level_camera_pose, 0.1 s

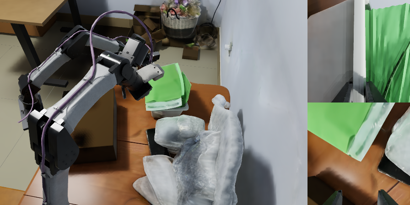R -34 599 610, 28 84 47, 58 24 -78, 29. L 8 791 938, 74 23 -63, 12 -97 -22, 11. Camera 877, 0 74 68, 100 0 0
R491650403528584547558524422029 L502698484574523437512403478011

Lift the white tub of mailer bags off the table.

R491650403528584547558524422028 L503696484573526437516404479007
